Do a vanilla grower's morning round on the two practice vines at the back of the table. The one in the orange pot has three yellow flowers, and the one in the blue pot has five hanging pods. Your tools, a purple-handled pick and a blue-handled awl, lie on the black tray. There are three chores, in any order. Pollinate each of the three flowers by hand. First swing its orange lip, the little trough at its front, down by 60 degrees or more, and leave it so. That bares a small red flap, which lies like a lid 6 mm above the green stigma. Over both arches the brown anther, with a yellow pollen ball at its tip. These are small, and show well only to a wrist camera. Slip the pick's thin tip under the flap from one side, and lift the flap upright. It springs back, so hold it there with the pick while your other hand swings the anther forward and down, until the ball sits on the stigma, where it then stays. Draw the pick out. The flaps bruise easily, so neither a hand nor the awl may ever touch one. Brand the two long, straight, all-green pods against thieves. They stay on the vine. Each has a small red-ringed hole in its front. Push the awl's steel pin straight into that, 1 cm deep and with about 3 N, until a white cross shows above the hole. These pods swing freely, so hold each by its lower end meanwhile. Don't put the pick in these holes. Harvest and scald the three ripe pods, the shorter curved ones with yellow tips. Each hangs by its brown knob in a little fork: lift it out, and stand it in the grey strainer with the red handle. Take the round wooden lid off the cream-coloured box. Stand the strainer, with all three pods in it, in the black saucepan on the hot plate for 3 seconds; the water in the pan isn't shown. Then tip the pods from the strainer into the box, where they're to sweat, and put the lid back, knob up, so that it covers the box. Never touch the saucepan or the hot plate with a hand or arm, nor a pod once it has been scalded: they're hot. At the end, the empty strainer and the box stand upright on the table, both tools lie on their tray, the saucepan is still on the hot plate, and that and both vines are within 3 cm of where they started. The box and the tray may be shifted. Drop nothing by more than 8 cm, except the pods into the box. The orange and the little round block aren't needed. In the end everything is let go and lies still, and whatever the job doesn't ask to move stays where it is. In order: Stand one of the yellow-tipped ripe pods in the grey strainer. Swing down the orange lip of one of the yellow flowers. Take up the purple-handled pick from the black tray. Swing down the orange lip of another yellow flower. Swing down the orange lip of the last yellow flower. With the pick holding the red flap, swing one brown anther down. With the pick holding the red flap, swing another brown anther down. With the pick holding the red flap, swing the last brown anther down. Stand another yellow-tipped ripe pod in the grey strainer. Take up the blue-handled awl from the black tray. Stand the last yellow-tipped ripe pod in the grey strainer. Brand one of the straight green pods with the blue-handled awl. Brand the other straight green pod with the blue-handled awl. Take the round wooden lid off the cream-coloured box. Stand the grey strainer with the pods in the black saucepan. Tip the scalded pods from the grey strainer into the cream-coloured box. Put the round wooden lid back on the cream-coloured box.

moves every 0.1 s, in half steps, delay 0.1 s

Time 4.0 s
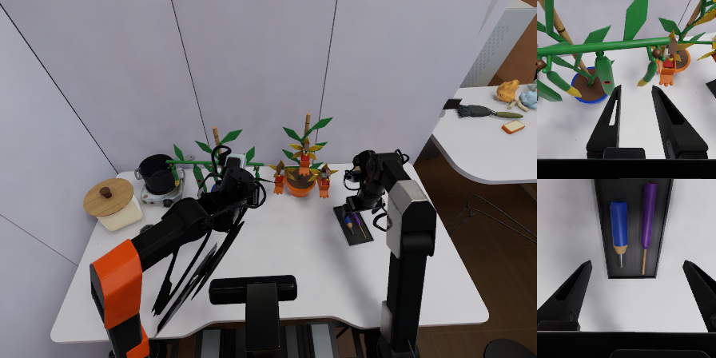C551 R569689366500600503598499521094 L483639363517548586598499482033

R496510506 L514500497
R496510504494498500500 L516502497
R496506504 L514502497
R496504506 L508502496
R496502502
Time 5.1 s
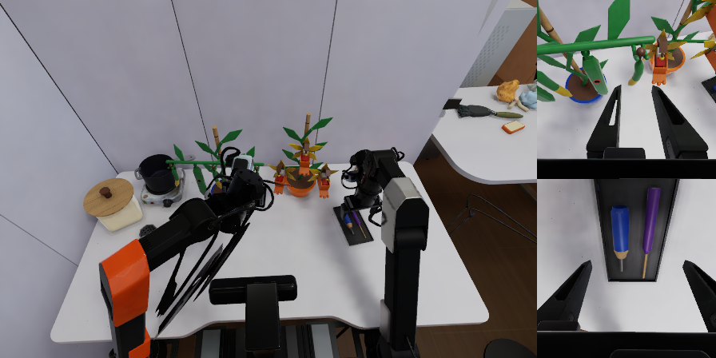C551 R569691367500600500598500522094 L486639363517548586598499481033

hold
L505510516
L508518534500502500500
L512524545
L508524546
L506518536
L504512530
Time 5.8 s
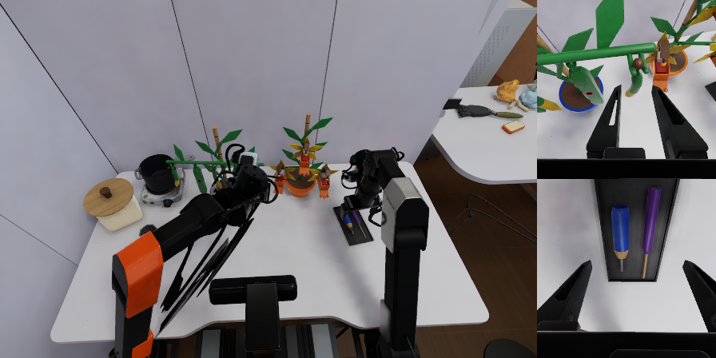C551 R569691367500600500598500522094 L489644369517549586598500480033

L501504518
L500500508
L500498502500500500473
L500498502500500500473
L500498502500500500485
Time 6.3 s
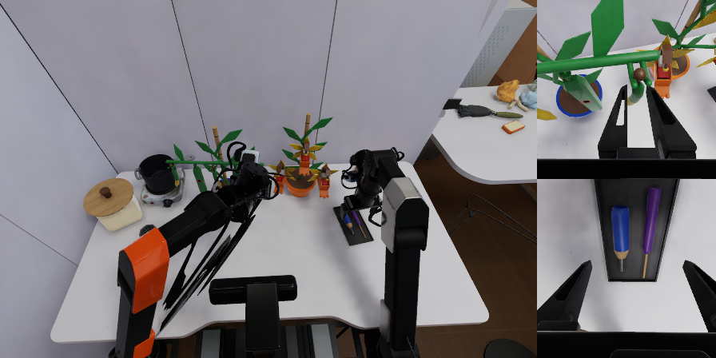C551 R569691367500600500598500522094 L490645372517548586598500481017

L498500502500500500495
L498500502500500500495
L500500502500500500495
L500494502
L500490500
L498486496
L498488492
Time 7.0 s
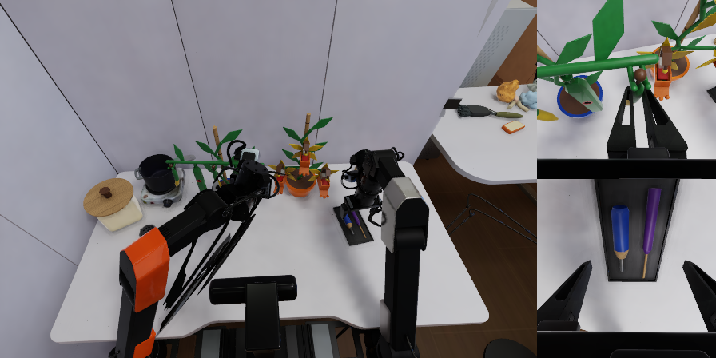C551 R569691367500600500598500522094 L490644372517548586598500481012

L501488488
L501488484
L499488484
L499486482
L499488482
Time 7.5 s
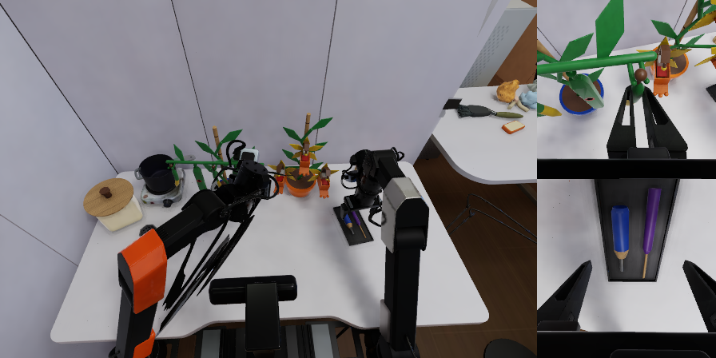C551 R569691367500600500598500522094 L489642370517549585598500481012

L499490482
L501494488
L500498492
L500502496
hold
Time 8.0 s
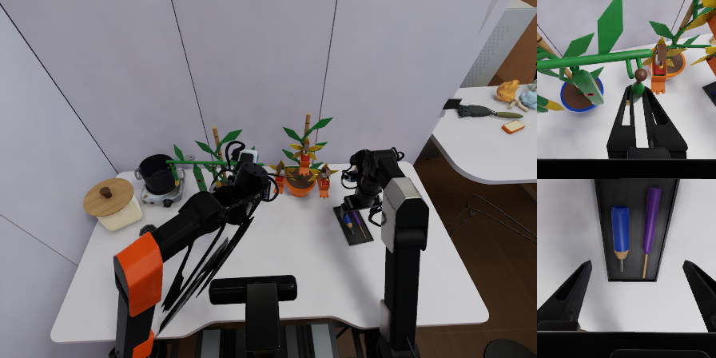C551 R569691367500600500598500522094 L489641368517549586598500481012

hold
hold
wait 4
R498520500 L492500472
R498538500 L483502443
R498542496 L483498437500500498490
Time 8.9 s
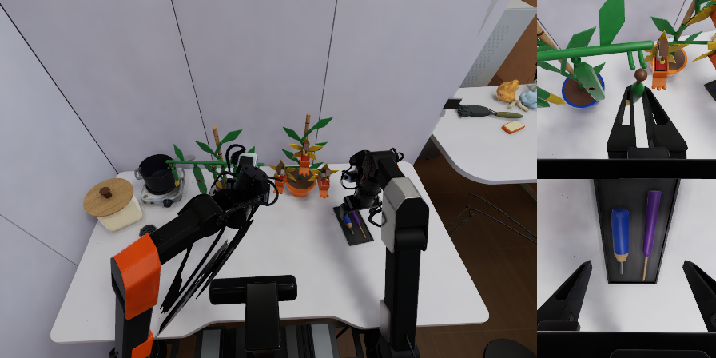C551 R568694367500600501598500522094 L488642363516549586598500481012

R498534496 L462502460498496496490
R500526498 L441512481498492496490
R500524498 L435516488496490498490
R500520498 L428514492496488498490
R500518498 L426512494498488496490
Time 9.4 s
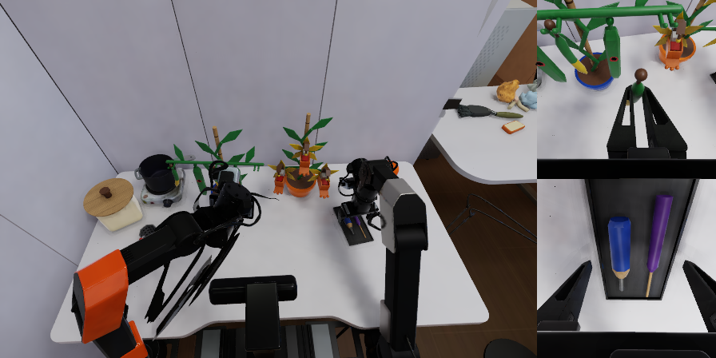C551 R568701367500600500598500522094 L476643356512550586599497487012

R500516500 L420514496498488496490
R500512498 L420514496496488496490
R500506498 L422516496496488496490
L424516494498488496490
R498500500500500500482 L422514494498488496490
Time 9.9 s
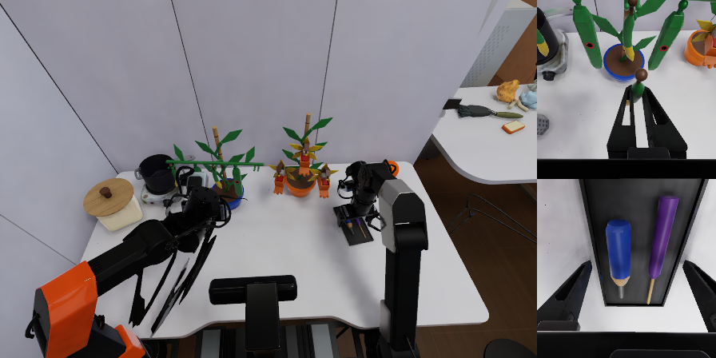C551 R568703367500600500598500522094 L459646355506551586600495496012

R498500500500500500482 L422514494496488496490
R500500500500500500489 L422514496496488496490
R500500500500500500492 L422514496498488496490
R500500500500500500492 L422514494498488496490
R500500500500500500492 L422514494498488496490
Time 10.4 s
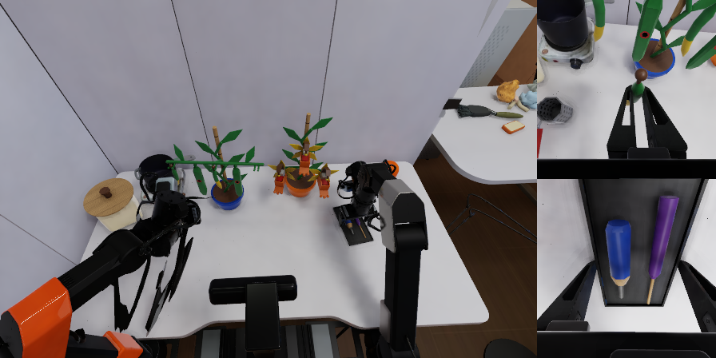C551 R568703367501600500598500522084 L439650353499554584599491507012

R500494500 L422514496498488496490
R500488500 L420514496498488496490
R500482500 L422514494498488496490
R500486504502514500490 L424520496498486496490
R500492504502528500490 L424526500498486496490
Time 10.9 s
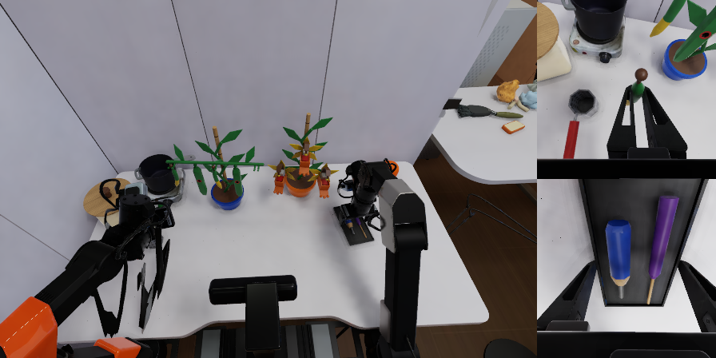C551 R568702366501600499598500520084 L422654352493555583598488516012

R500496502500530500490 L428530502496488498490
R500496502500516500490 L454518502498492498490
R500496502502524500490 L466518502498492498490
R500498502502536500490 L468520504500494498490
R500498502502532500490 L466526506498494498490
